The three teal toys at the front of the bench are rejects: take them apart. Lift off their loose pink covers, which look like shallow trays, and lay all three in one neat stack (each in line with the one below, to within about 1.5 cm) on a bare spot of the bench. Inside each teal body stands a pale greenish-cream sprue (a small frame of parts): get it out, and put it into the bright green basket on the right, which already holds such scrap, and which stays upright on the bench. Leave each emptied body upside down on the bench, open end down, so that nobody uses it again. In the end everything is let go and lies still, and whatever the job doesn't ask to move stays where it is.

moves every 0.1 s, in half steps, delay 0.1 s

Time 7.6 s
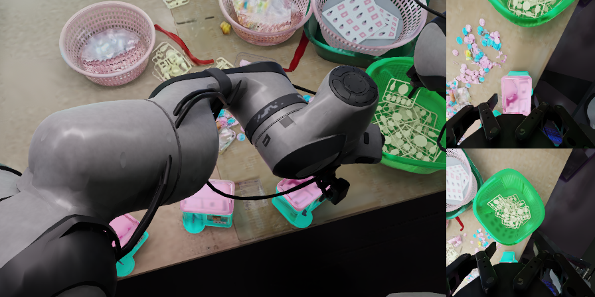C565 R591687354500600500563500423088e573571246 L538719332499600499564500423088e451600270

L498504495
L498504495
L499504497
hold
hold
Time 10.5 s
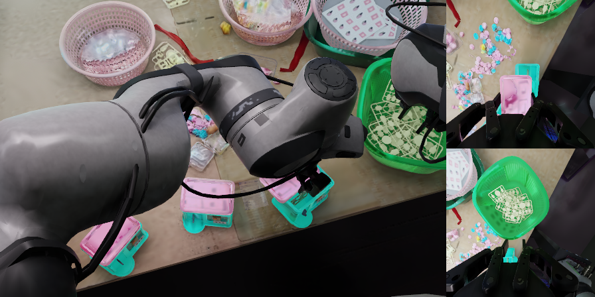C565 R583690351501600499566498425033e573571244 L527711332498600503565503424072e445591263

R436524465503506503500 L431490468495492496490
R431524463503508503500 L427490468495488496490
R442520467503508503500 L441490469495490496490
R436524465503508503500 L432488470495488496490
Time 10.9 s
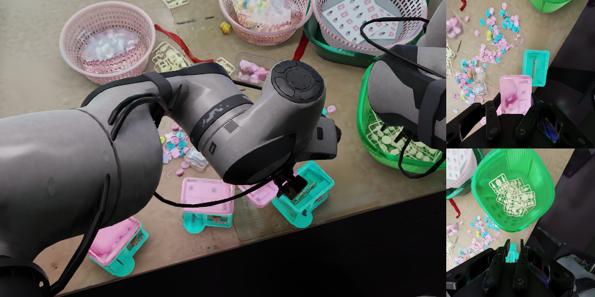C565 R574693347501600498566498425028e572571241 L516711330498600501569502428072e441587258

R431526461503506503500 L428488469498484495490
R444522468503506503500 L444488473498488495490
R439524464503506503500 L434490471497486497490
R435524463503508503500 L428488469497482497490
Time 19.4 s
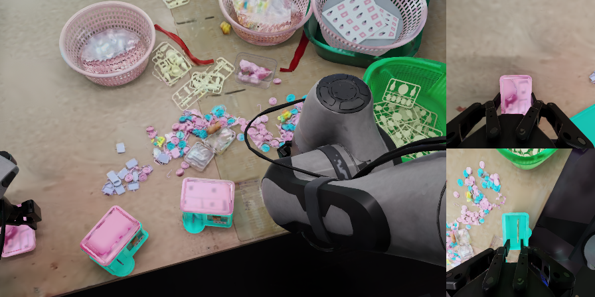C565 R534716328500600500564500423027e566571246 L389738311500600500596500528072e409580244

R504518500500500500486 L501518496
R504526500 L501520498
R504532500 L499518502
R504536501 L499518504
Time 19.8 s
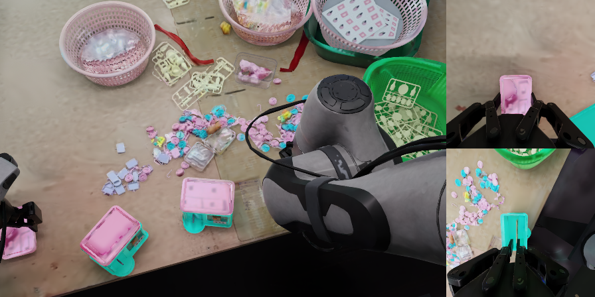C565 R535717327500600499563499422012e566571247 L389738310500600499596501528072e409580244

R501536503 L500516506
R500536504 L500516506
R499530504 L500516506
R499524504 L499516508
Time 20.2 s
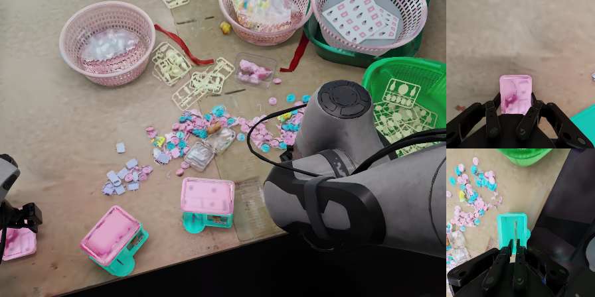C565 R535720327500600499563499422012e566571251 L389739310500600499596501528072e409580245

R500518506 L499514508503500499517
R500514506 L500512511503500499517
R500512506504496500506 L500506511503500499517
R500512506504496500506 L500502511502500501511
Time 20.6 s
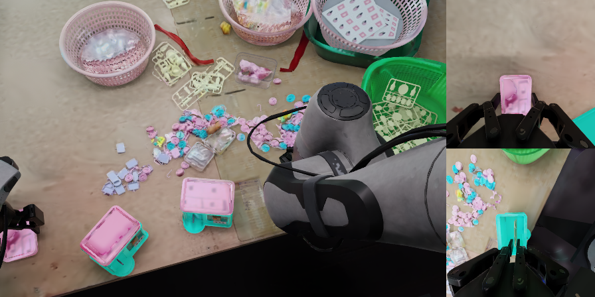C565 R535722327500600499563499422012e565571253 L389741310500600499596500528082e408581246

R500512504503496499506 L499490508
R501510503 L500478504
R502508501 L506458500
R500508500 L512438496
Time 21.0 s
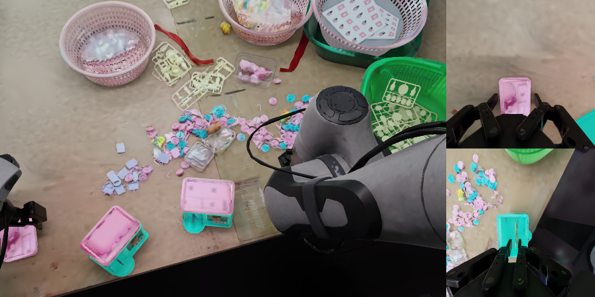C565 R535723327500600500564500423018e565571255 L389740311500600500596500528088e408581246

R500510500 L530418490
R500512500 L541404481
R500514500 L555402472
R500516500 L563406464496506499500
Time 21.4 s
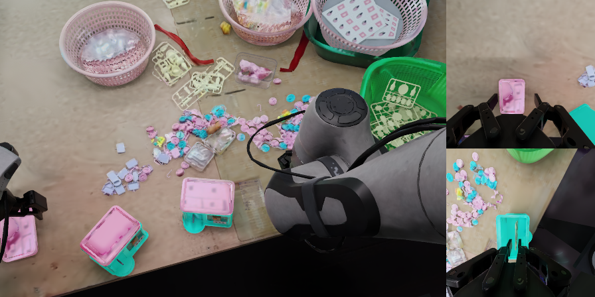C565 R535725328500600500565500424018e565571257 L392732314499600502596500529088e413578241

R498514499 L573414459496510499500
R498510499 L578420457496516499500
R498506499500504500482 L582428458494520498500
R498502499500504500482 L584434459494522500500
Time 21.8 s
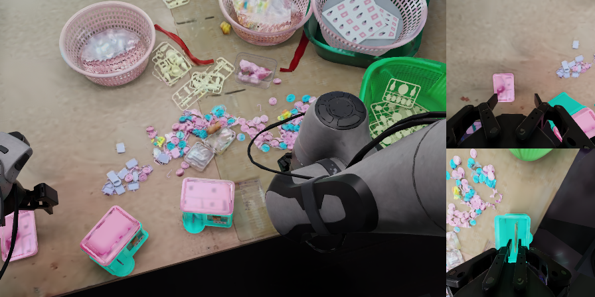C565 R535727328500600500566500424017e564571260 L402721314500600502597500525088e422573231

R498500499500504500484 L586442464496524500500
R498500499500504500494 L589450467496524499500
R501498503 L592460471496526499500
R505496504 L593468473494526498500
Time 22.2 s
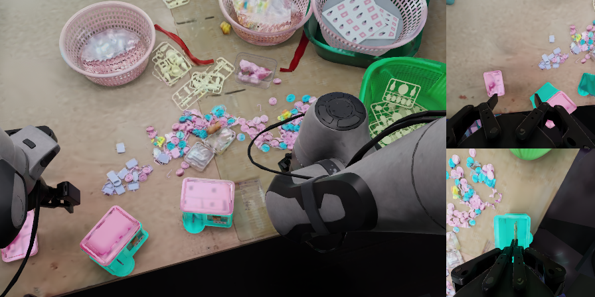C565 R535727328500600500565500424003e564571261 L414713314499600502599501514088e430571224

R508492507 L592478477494526498500
R510490508 L592486481494526498500
R509478505 L590490487494526498500
R507466505 L592492490494524498500
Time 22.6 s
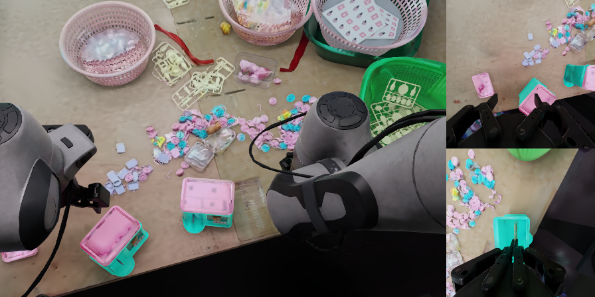C565 R536727328500600500564500424003e565571260 L428711314499600502600501502088e433571220

R506446502 L593492497494524498500
R504428495 L594492499494524498500
R500414494 L596496502493524497500
R496406492 L596498502493522497500
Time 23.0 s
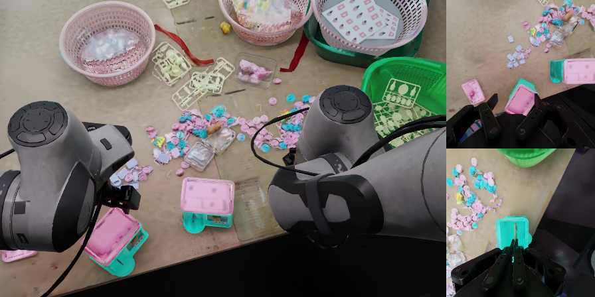C565 R537723329501600500563499423003e565571255 L442710315499600503599502488088e435571220

R495402492 L593502503491522496500
R493402491 L592502505492522499500
R496402494498496506497 L590502504491522501500
R500400496498496506497e514524394 L590502506491522501500
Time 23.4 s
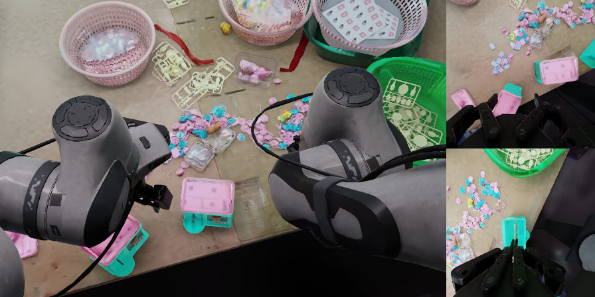C565 R538712329503600501563499422003e567572241 L457710318500600504597501476088e436572223

R517410506497492507497e510520416 L590502506491524501500
R535418515497488507497 L589502508491524501500
R552440526496478509497 L587504507490522503500
R563458532494468511497 L589504508490522503500
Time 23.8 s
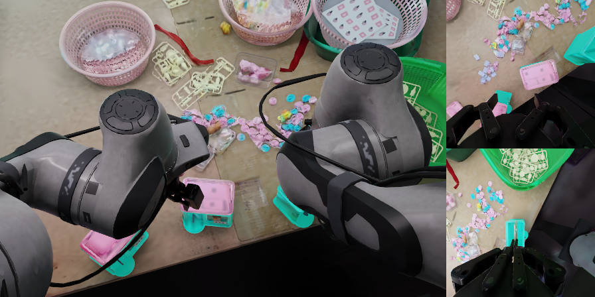C565 R542701332502600502565500424003e568574231 L471709320501600504593500464088e436573229

R570474535494460511497 L588502510492522504500
R573482538492456510497 L588502510493522502500
R571488539492452510497 L588502510493522502500
R569490543492450510497 L588502510492524504500
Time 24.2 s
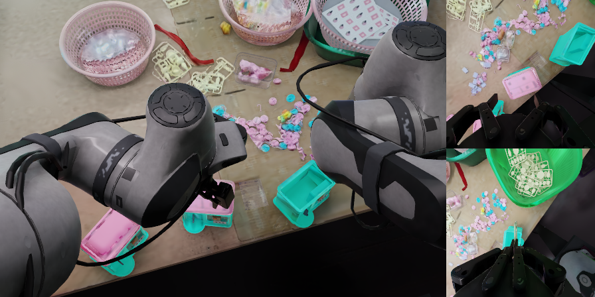C565 R554697337499600502577502436003e570574232 L485710322501600504588501453088e436575236

R569492545493450512497 L588502510492524504500
R570492548493450512497 L588500512492524504500
R572492548493450512497 L587500513492522504500
R572494548496450511497 L587500513492522504500
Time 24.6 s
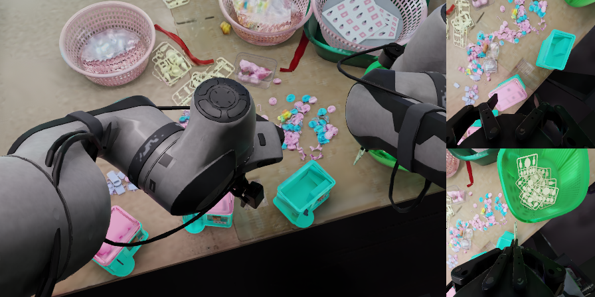C565 R565697344494600501589505455003e572572239 L499710324501600503582501442088e437578244

R572494548496450511497 L589500514492522504500
R572494548496450511497 L588500516492522504500
R573494549496450511497 L588500516492522504500
R573494549496450511497 L587500518494522504500
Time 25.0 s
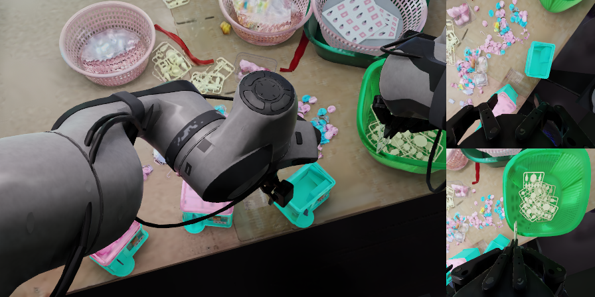C565 R576697350490600500597510477003e575571247 L513710326502600503574500433088e440583251

R575494550498450512497 L587502520494520504500
R575494552498450512497 L586502522494518504500
R575498552500450513497 L581514522494512504500
R572504553499450515497 L579526523496508505500
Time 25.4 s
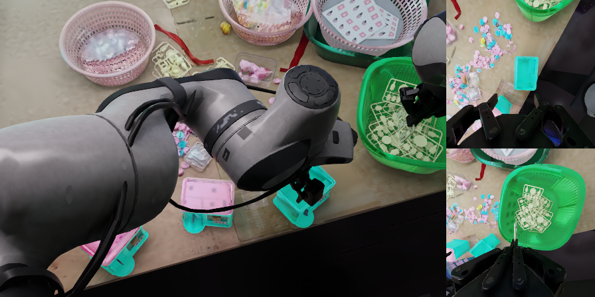C565 R589697357487599498599513500003e578571257 L527711328502600502567500426088e445588259

R564514552501454515497 L561544519496504505500
R555520548500460517497 L546552515495502507500
R538520540499470515497 L526544512495502507500
R527520536500480513497 L510532512496500505500
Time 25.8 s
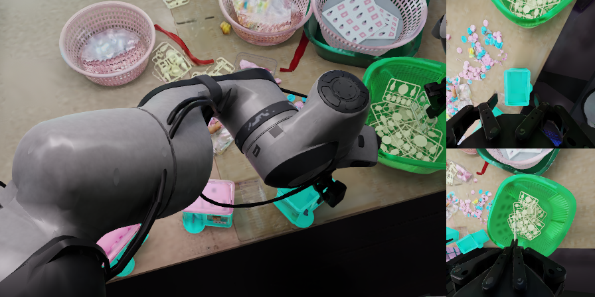C565 R600700362485599496597516520003e580572267 L537718330502600501565500424088e450596265

R518516530500486513497 L502518511
R513512528500490513497 L496508511
R512510524500492511497 L496502509
R509506521500494511497 L497498507
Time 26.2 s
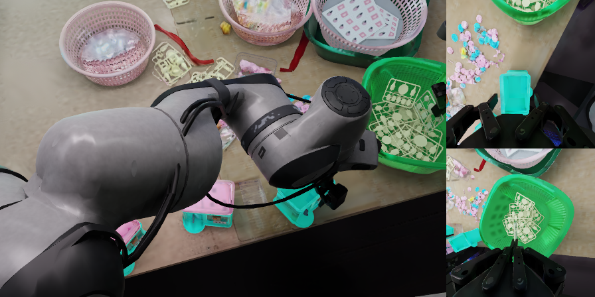C565 R604704366483598494595518525003e581573275 L538723330501600500565499424088e452600268

R506504519500494511497 L498494506
R502502518501496509497 L498492506
R502502518501496509497 L497490507
R502502518501496509497 L497490507
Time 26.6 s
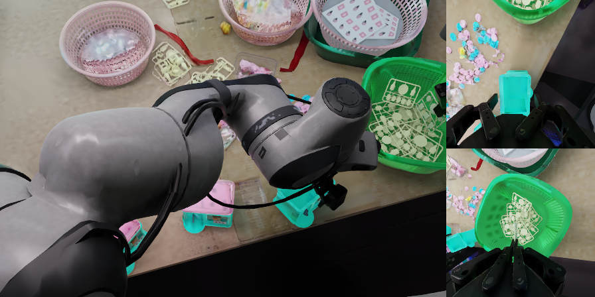C565 R607707367482598493595519526003e582575279 L538724330501600500565499424088e453600269

R500500517501496509497 L495490507
R499496515501496509497 L496490505
R495494513501496509497 L496492500
R493490512502498507497 L496496499
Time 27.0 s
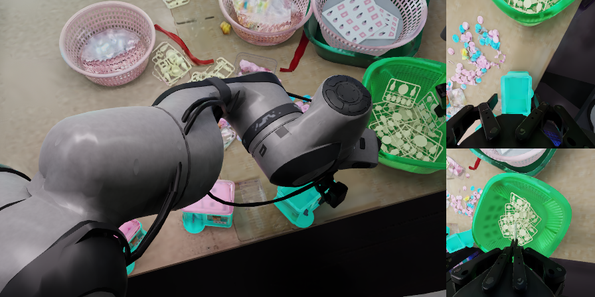C565 R608708367482598493594519527003e582575281 L538723331501600500565500424088e453600269

R491488512502498507497 L497498497
R492488510502498507497 L497498497
R493490508502498507497
R494494504
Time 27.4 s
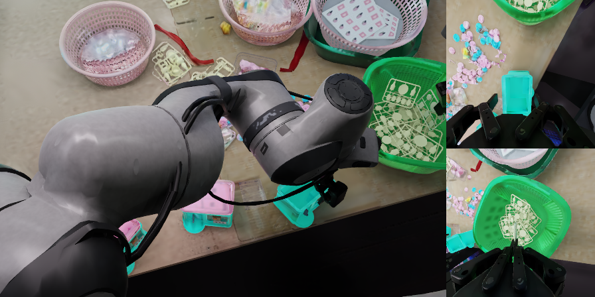C565 R607707368480598494594521527003e582575281 L538723331500600500565500424088e453600269

R495498502
R496500500
R496502500
hold
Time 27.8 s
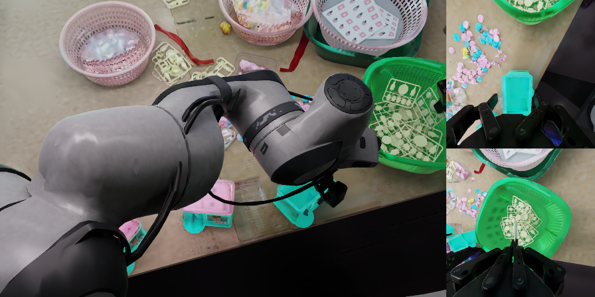C565 R607707369478597494593522528003e582575281 L538723331500600500565500424088e453600269

hold
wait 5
R501510498 L501500498
R500522496 L501502496
R501542492 L501504496
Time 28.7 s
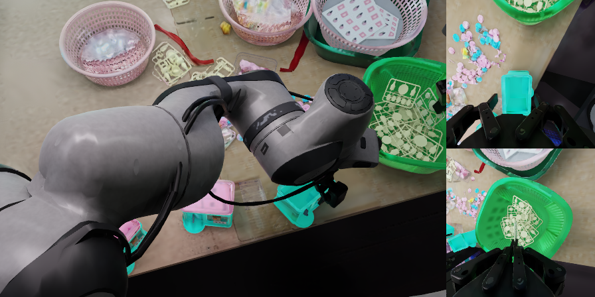C565 R607707369478597493593523527003e582576282 L538723331500600500565500424088e453600269

R502558490 L501506498
R504566491 L499508497
R504568491 L499510497
R503558493 L501512498
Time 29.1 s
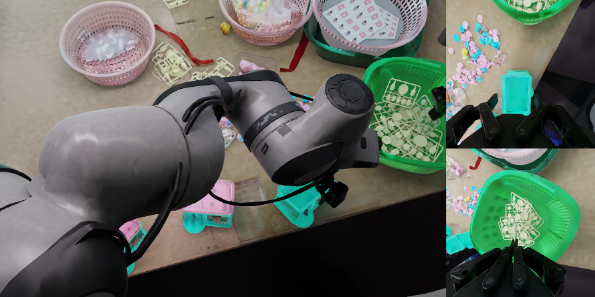C565 R607714368478597492593524527003e582577285 L538723331500600500565500424088e453600269

R501546496 L501516498
R499530497 L502520501
R498516499 L504522501
R498508499504498500525 L504524501
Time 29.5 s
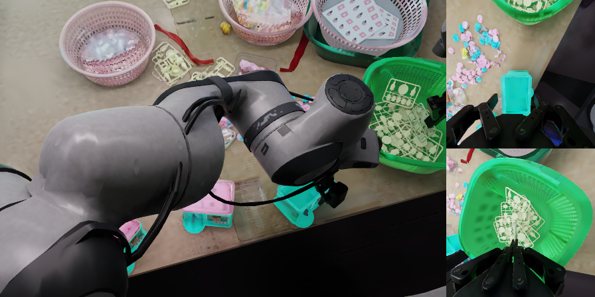C565 R607720367478597492593524527003e583579289 L538723331500600500565500424088e453600269

R498506499504498500525 L505524504500502500500
R498506499504498500524 L507522505
R498506499503498497514 L507520505
R499498497503500499505 L509516505
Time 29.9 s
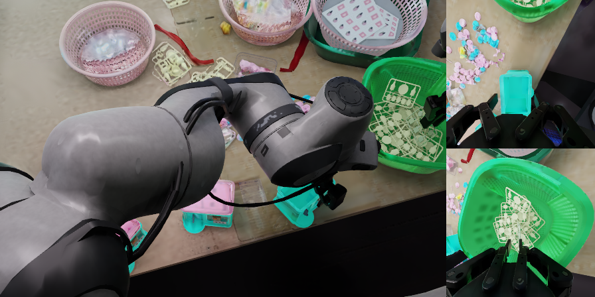C565 R607720368478597492593524527023e583579290 L538724331499600500564500424088e453601269

R500488494 L508516507
R504470495 L508514507501500498460
R504452495 L508514507501500498460
R498430493 L508514507501500498460
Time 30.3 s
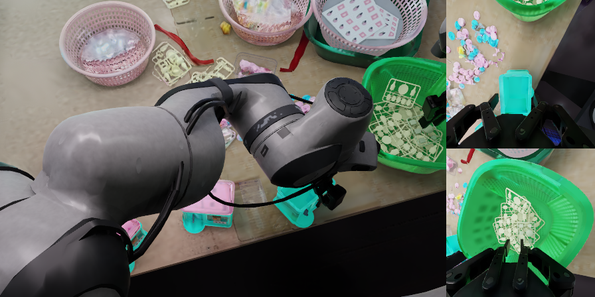C565 R607720368478597493593523528028e583579289 L538725331499600499564500423080e453601269

R493412489499500502500 L508512507501500498460
R481404482496502509500 L509500505501500498460
R474404478496506516500 L505490504501500498460
R462412475495510524500 L501468503501500498460
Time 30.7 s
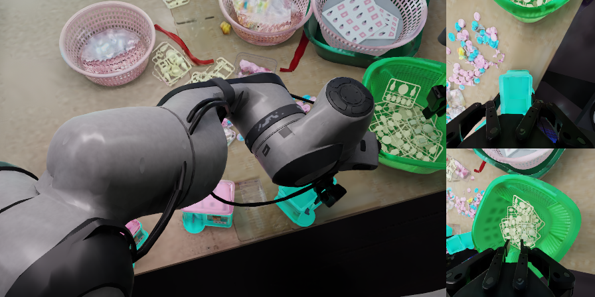C565 R605710369475597495592525529028e582576283 L539725331499600500564500423071e454602270

R450422475494514532500 L499444502
R439434475495514537500 L493424502499494487490
R432444477494512538500 L485406499497488473490
R428450475496510539540 L474406495493482461490
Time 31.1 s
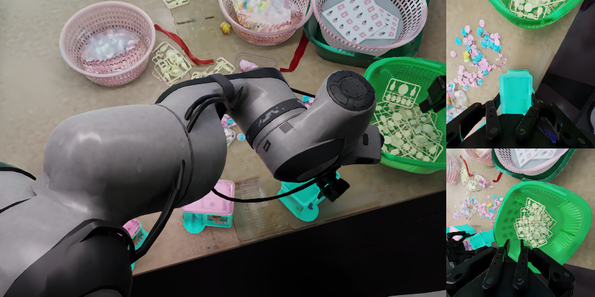C565 R598701366461592496589539523028e582574277 L540721334502600501566499425071e452601269

R426454474495508541540 L462414494492478454490
R425456472495508541540 L449428489490476453490
R426456470495508541540 L448438485490476453490
R427456468495508541539 L449444481490476453490
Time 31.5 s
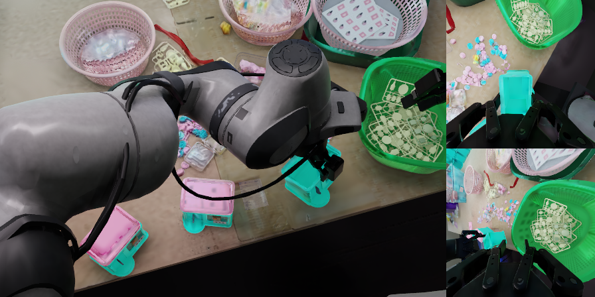C565 R586695364443582497580557518054e583574275 L538710337525597498571480433071e442595267

R425454467495508541530 L451446482490476453490
R425454466495508541521 L449448483488476453490
R425454466495508541512 L447450487487478455490
R425454466495508541500 L450454490485478454490
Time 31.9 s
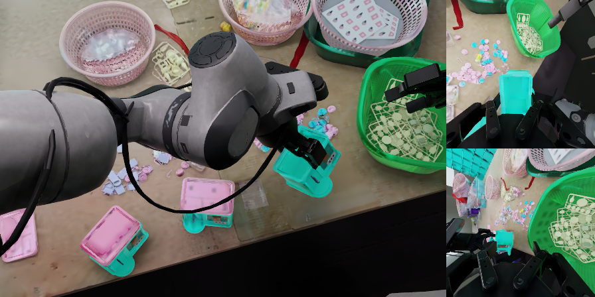C565 R575691362427569499568572513087e583574275 L533702339549587496571457444071e428592265

R425454466495508541500 L457456490483480453490
R425452466495508541500 L464456493480480450490
R425452466495508541500 L470454495479480447490
R425452466495508541500 L472452496479482447490
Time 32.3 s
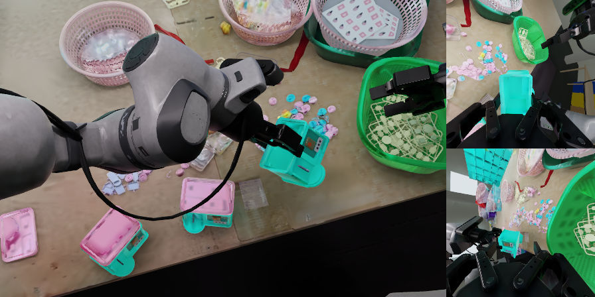C565 R564686359415553501552585509088e583574275 L526696340567574495565438456071e412594265

R427452466495506541500 L474450496478482445490
R425452466495506541500 L475446497476484444490
R425452467493504542500 L477442498476486444490
R421456470493504542500 L478438496474488443490
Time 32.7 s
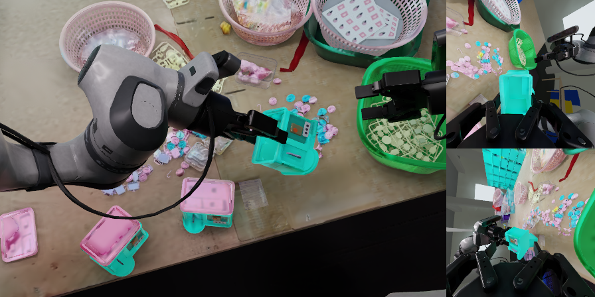C565 R554682356407537504537593506088e583574275 L521692342581558495554422468071e397602267

R420460474493502542500 L477432493472492443490
R419468478493502540500 L476428491472494443490
R418474480492500540500 L474422495473494441490
R419478482492500533500 L472418500475496441490
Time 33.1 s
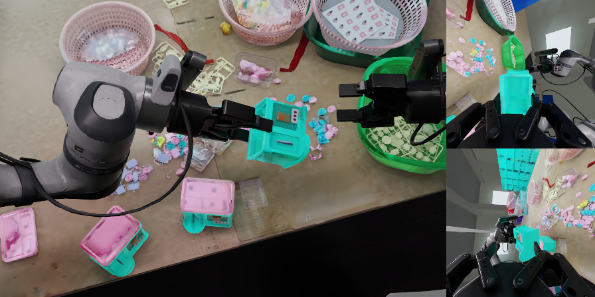C565 R542675353401515507515599503088e583574277 L515687344594534495532407484071e382616268

R424482486494498528500 L473418503477498447490
R438484488495498519500 L478424502481500454490
R449484489497496514500 L482428502487500465490
R459484491497496507500 L487434500493500474490
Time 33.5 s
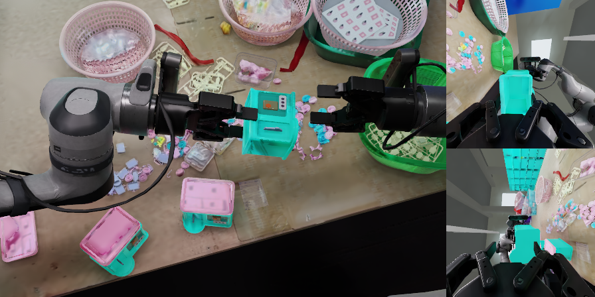C565 R532674352400503508503600501088e582575281 L511681346599512495512401497071e373629267

R464484493498496506500 L489440496495502479490
R467484492498496506500 L489442494497502484490
R471486491 L488448491499502487490
R473488492 L491452490500502489490
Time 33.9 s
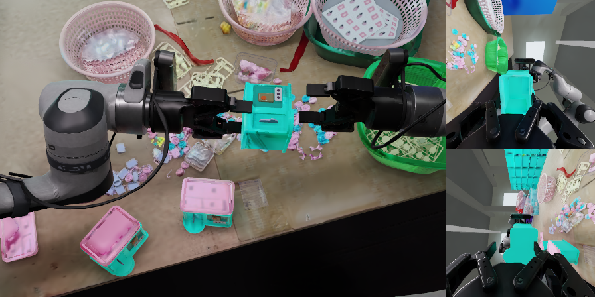C565 R527674352400501507501600501088e581575281 L510679347600504495504400500071e371633266

R473490492 L493456489499502491490
R473492492 L494458487501502492490
R476492491 L496458488500502494490
R482494491 L494460487500502494490
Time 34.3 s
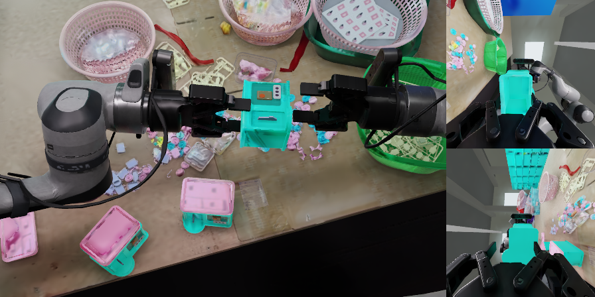C565 R524673352400499507500600501088e580575281 L509677347600503495503400501071e371634266

R486496493 L494468487
R489496494 L496482488
R492496493 L498496489
R492496493 L500504489
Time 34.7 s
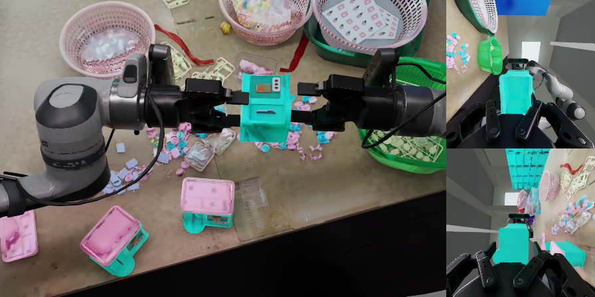C565 R523673352400499507499600501088e580575281 L509672347600498495499400501071e370633265

R490496492 L501506492
R492496493 L500506496
R493496495 L498506499
R499494497 L499504502
